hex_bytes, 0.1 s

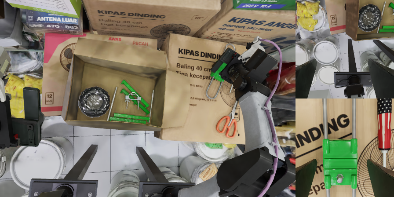R 429 656 181, 26 78 57, 89 4 -46, 86. L -195 387 -2, 3 88 47, 99 3 -11, 87. Camera 701, 17 98 8, 99 -17 0

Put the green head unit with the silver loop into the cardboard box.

7FD809801800800800000800800800800800800000
